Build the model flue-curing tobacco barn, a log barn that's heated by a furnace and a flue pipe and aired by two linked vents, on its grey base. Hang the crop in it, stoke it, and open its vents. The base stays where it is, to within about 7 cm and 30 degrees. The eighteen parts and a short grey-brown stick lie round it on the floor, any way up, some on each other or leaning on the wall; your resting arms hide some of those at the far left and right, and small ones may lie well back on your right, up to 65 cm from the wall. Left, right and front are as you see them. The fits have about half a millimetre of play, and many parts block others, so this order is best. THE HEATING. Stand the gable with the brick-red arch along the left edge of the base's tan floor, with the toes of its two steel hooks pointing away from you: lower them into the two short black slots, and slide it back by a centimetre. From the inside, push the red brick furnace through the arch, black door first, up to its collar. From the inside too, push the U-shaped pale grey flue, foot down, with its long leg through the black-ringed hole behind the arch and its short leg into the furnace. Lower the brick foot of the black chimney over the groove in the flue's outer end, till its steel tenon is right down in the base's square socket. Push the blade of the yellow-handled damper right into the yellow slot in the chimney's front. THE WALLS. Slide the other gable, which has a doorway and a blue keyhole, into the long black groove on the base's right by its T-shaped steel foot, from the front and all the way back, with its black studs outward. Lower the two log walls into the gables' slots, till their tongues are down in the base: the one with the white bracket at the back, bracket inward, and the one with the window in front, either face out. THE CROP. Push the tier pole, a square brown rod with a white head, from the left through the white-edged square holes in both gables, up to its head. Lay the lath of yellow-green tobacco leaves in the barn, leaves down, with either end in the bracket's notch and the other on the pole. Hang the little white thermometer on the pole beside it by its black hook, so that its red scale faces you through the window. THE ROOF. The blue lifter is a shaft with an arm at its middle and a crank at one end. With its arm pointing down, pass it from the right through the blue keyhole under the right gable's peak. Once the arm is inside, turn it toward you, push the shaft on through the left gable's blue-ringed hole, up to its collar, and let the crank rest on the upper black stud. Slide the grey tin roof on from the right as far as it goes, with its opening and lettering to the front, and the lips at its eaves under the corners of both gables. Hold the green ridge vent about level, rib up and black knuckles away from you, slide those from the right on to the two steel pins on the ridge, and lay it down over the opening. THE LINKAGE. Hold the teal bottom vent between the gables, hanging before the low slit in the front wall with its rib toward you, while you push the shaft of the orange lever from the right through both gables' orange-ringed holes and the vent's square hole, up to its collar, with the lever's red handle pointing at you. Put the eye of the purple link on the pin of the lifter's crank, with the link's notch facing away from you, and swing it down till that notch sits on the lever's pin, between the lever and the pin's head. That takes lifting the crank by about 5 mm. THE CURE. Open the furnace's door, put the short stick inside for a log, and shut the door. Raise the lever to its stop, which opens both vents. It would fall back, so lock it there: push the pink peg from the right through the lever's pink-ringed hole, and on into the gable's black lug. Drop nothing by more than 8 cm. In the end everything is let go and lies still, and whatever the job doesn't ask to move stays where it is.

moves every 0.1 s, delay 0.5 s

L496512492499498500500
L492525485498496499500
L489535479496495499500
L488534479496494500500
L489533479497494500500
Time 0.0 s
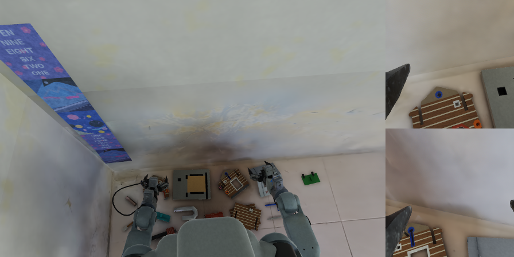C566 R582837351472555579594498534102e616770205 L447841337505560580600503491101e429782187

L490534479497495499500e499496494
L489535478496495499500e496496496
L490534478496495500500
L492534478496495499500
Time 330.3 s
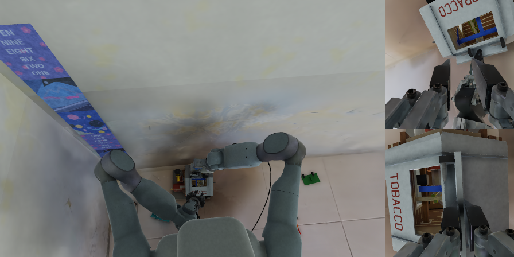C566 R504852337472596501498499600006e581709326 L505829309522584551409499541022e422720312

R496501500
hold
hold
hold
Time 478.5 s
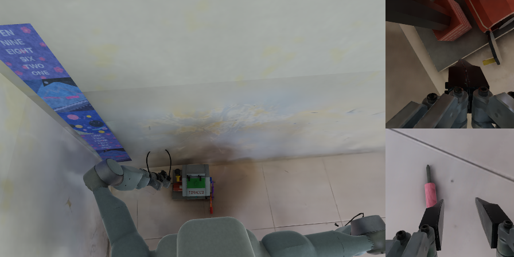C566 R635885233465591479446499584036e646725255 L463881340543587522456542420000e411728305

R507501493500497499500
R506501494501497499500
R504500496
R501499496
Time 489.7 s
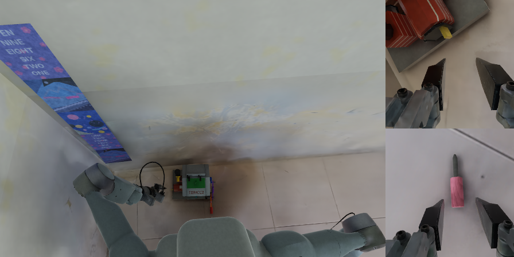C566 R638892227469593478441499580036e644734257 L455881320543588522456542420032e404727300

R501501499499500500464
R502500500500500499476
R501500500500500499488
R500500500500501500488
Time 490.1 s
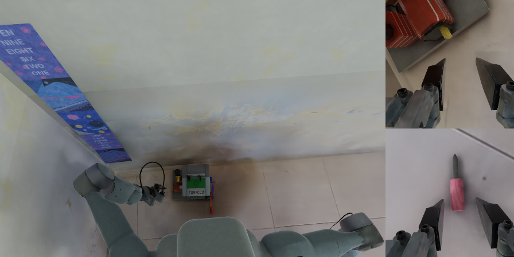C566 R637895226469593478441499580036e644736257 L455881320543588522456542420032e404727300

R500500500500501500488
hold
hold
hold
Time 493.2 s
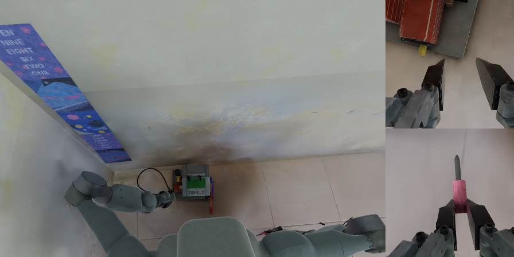C566 R593879264443580516475464590013e646727256 L466878309531593520530511405032e396730292

R475496524502504502490 L512500492495490499500
R468494528503504503490 L517498491494489498500
R477496520502502502490 L514498494496493498500
R477496519502502502490 L515499494497493498500
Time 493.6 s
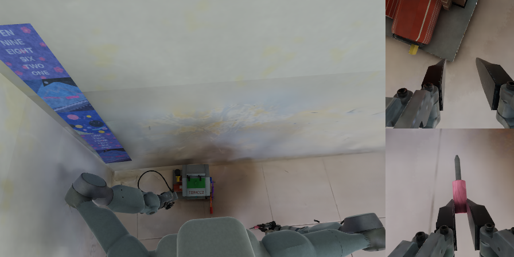C566 R584878272441577523481460589013e645729257 L469878307529594519542505410032e395732291

R475496523502503501490 L517500493496490499500
R469494527503504502490 L521499491495489498500
R477495521503503502490 L516499493496493498500
R477496519502502502490 L516500494496493498500
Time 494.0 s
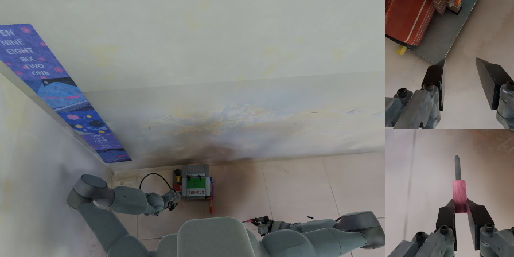C566 R575877281441576527486457589013e644732259 L473878305528595517554499416032e396735291

R475496524502503500490 L520500494495490499500
R469494528502503501490 L524500493495489499500
R476494520 L518499495497493498500
R478495520502501500490 L518499494497493498500
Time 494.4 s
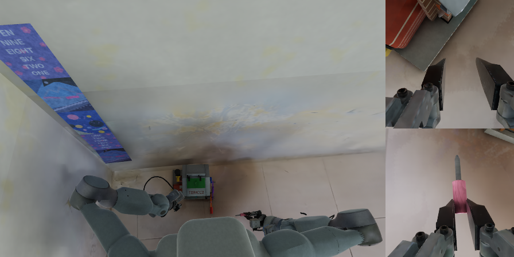C566 R565876289441574532491455589013e643735262 L478878303527595516565494424032e397739290

R476496523502502499490 L520500493495490499500
R468493527503503500490 L527500493495490498500
R477494520 L518500496497493498500
R477494519502501500490 L517500496497492498500
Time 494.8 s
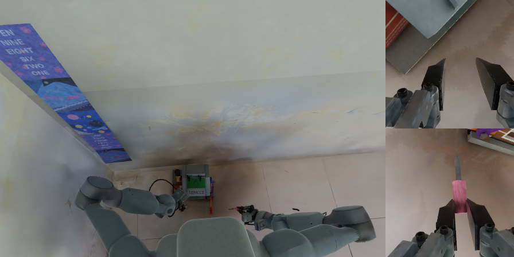C566 R556875297442574535494453588013e641738265 L485878301526596514574489433032e400743291

R476496523502502499490 L519501495495489499500
R468493528502503500490 L525500493495489498500
R477495520 L518499496497493499500
R489496510 L522500494495490499500
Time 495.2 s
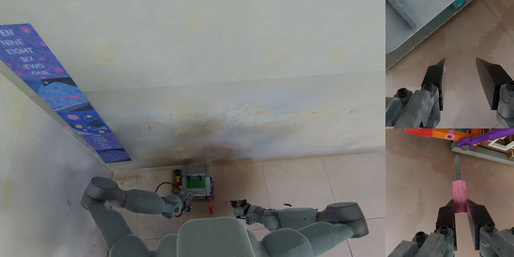C566 R547874305445574539496451587013e638742269 L493878299526596511581485444032e403748291

R498498503 L531501493493484498500
R500499503 L536500492493484497500
R500499502 L529500492494486498500
R500499503 L523500495495489499500
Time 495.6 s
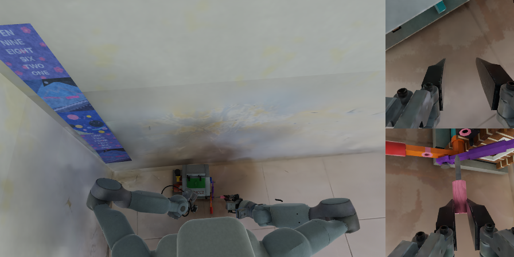C566 R538873313447574542498450587013e635746272 L499878297525596509588481456032e407753291

R500499503 L513500496497494499500
R500499503 L511500498498494499500
L510501496497493500500
L513500496497495499500
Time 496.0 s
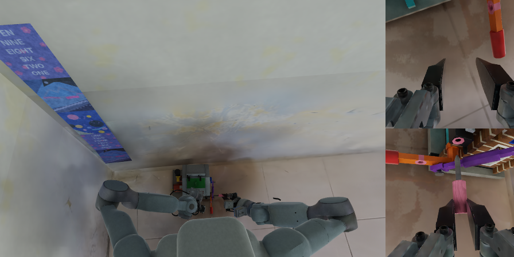C566 R538873313448574542498450587014e635747273 L511878294525597506595477478032e413759291

L510500497498496499500
L508501498498495499500
L509501497498495499500
L508500497498496500500
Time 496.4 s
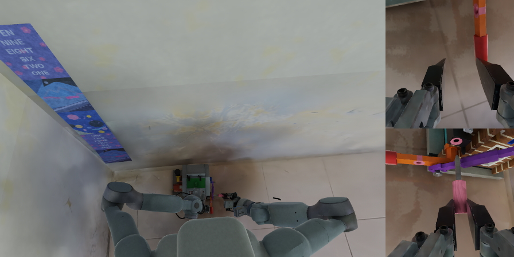C566 R538873314447574542498450587014e635746273 L516878293525597504596476488032e416763290

L508500496498496499500
L506500498499497499500
L502500498
L502500499
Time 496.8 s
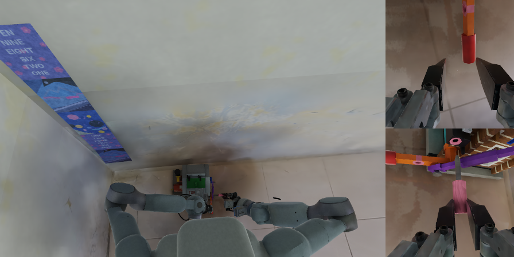C566 R538873314447574542498450587014e635746273 L519878293526597503597474494032e418766289

hold
hold
hold
hold
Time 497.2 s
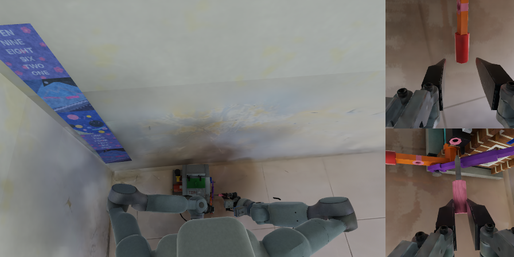C566 R538873314447574542498450587014e635746273 L521878292526597503597474498032e420767289

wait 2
L502508500
L504514500
L504515500
L501510499
L500509499
L501509499
L502509499
L501508499
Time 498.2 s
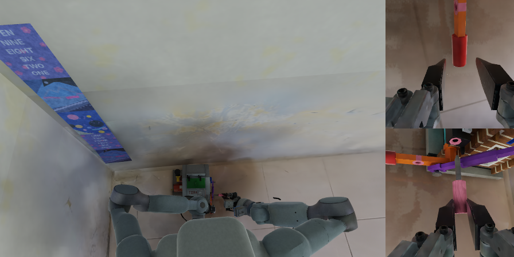C566 R538873314447574542499450587014e635746273 L523882292526596503596474499032e422769288

L501508499
L501508499
L501506499
L499504499500501500478
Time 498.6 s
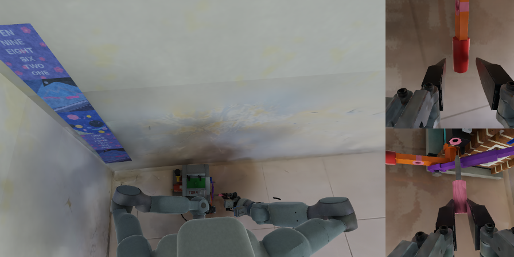C566 R538873314447574542499450587014e635746273 L523885292526596503596474499032e423770288

L499502499500501500478
L499501499500501500485
L499501500500500500494
L499501500500500500494
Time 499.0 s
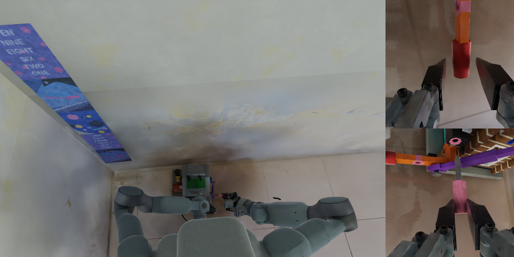C566 R538873314447574542499450587014e635746273 L524888292526596503596474499032e425771287

L499501500500500500494
hold
hold
hold
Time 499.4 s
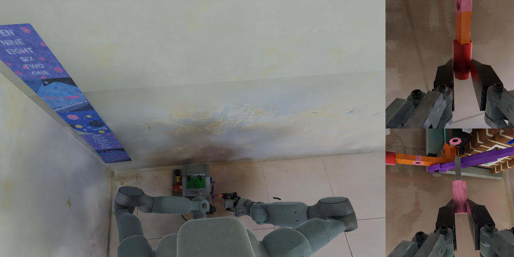C566 R538873314447574542499450587014e635746273 L524888292527596502596473498017e424771287

hold
L500489499499497496490
L500478499498493491490
L501472501497490490490
L501472504496489491490
L501472508495487492490
L501473510494486494490
L501475514494485496490
L501476516493484497490
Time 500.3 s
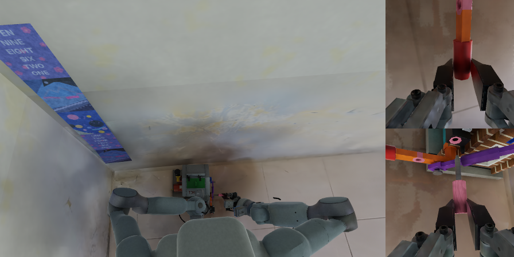C566 R538873314447574542499450587014e635746273 L524882292535593502593464507017e418770284

L500477519493483500490
L500479521493482502490
L500483520494484504490
L500486519495486505490
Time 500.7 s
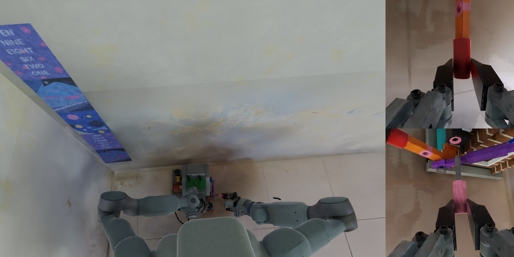C566 R538873314447574542499450587014e635746273 L524872295543590502586458528017e410768281

L500490516496489505490
L500493513497493505490e511508500
L500495510498495504504e510510497
L501496508498494503500
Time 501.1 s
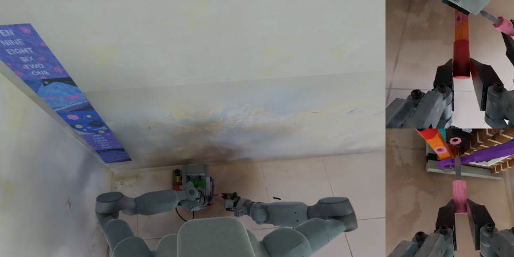C566 R538873314447574542499450587014e635746273 L524864302540592503578465552017e410768280

L500497508498494504500
L500496508498494504500
L500496508499496503500
L500498505500498501490e504506496
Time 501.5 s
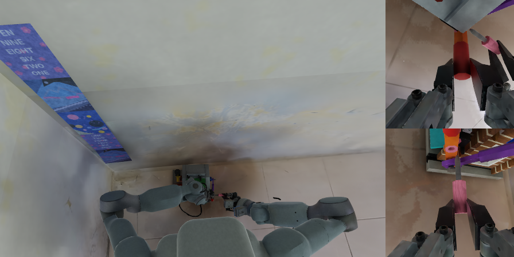C566 R538873314447574542499450587014e635746273 L523861306533594502573473562016e414770281

L501498503500499500504e502506494
L501499502
L501499502
L501499502
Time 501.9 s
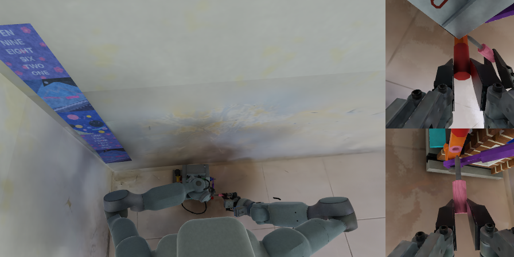C566 R538873314447574542499450587014e635746273 L523861308528596502570478568016e417772282

L501499502
L500499502
L500499502
L500499502
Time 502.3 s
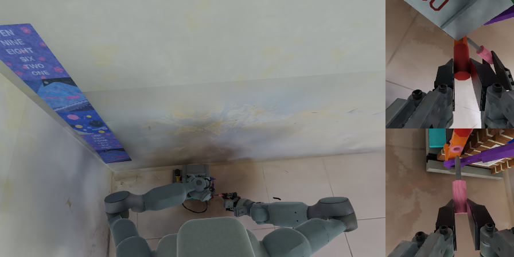C566 R538873314447574542498450587014e635747273 L523860309528596502569478569016e417773281

L500499502
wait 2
R499500500
R499499501
R497499501
R495499501
R492499500
R492499499
R492499499
R493499499
R492499499
R491499499
R493499500
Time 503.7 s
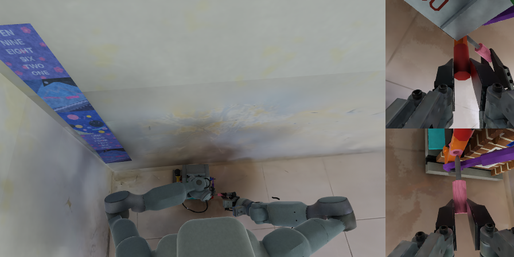C566 R536873314448574542498450587014e634747273 L523860309528596502569478569016e417773281

R497499500
hold
hold
L500500501501500500515
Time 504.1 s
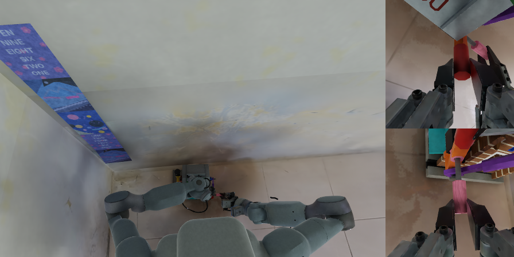C566 R533873314448574542498450587014e633748274 L523860309528596502569478569016e417773281

L500500501501500500515
L501499499500501500511
L500501495
L500501495
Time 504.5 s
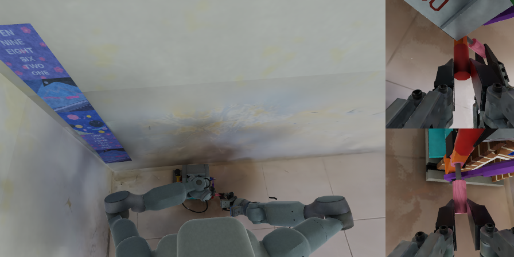C566 R533873314448574542498450587014e633749274 L523860309528596502569478569016e417773281

L500501495
L501501496
L497486497
L492471498
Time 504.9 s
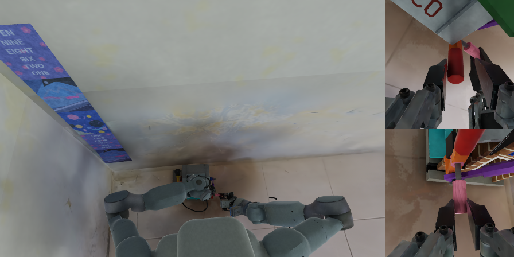C566 R533873314448574542498450587014e633749274 L523860310528596503569477568030e417773281

L490463502
L491462503e487491499
L496477502e493497497
L501491503
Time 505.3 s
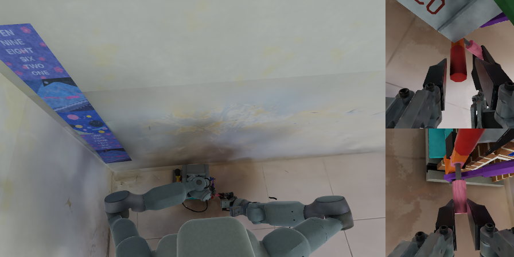C566 R533873314448574542498450587014e633749274 L523859308528596502570479568030e416772281

hold
hold
hold
R500500499500499500508
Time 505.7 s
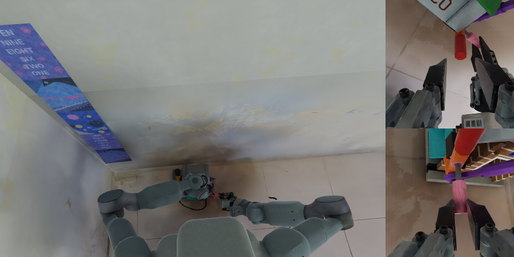C566 R533873314448574542498450587014e633749274 L519846309528596502570478568030e412769281

R500500498
R498500498
R496500499
R495501499
R494501499
R498501500
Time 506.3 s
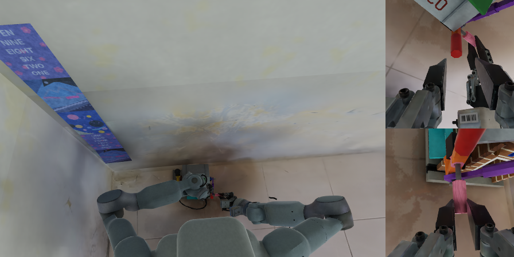C566 R532872314447574542498450587014e633749274 L519846309528596502570478568030e412769281

hold
R502501500
R502501500
R502501500
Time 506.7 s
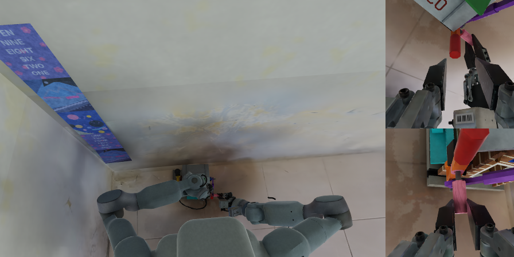C566 R530872314447574541498450587014e632750275 L519846309528596502570478568030e412769281

R502501500
R502501500
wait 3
R498501500
R495500500500500501500
R492500500
R492500499500499502500
R494500500
R497500500
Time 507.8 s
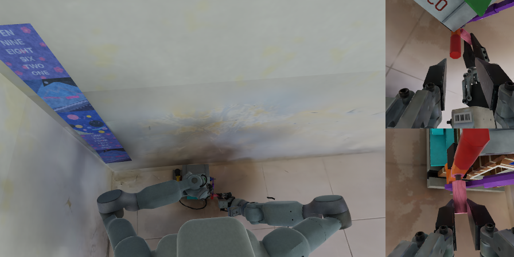C566 R530872314447574541498450587014e632750275 L519846309528596502570478568030e412769281

R497499499
R497499499
R497499499
R497499499
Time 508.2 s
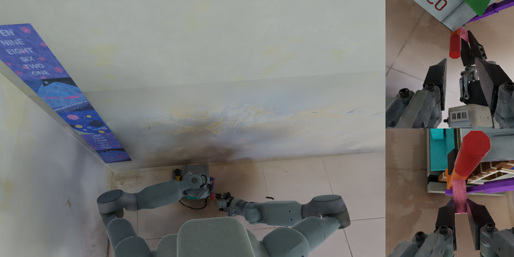C566 R528873314446573541498450587014e631751276 L519846309528596502570478568030e412769281

R498499499
R498499499
R498499500
R498499500
R498499500
R498500500
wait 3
R499499500500500500514
R499499500500500500514
R503501500500501500511
R505502501
R505503500
R503502500
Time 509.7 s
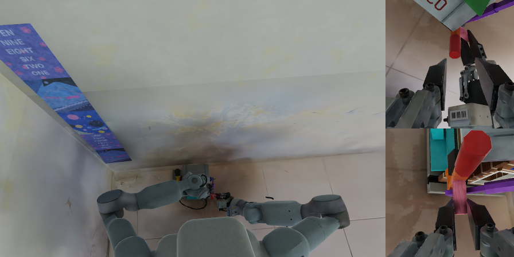C566 R527872314445573541498450587017e631751276 L519846309528596502570478568030e412769281

R502501500
hold
hold
hold
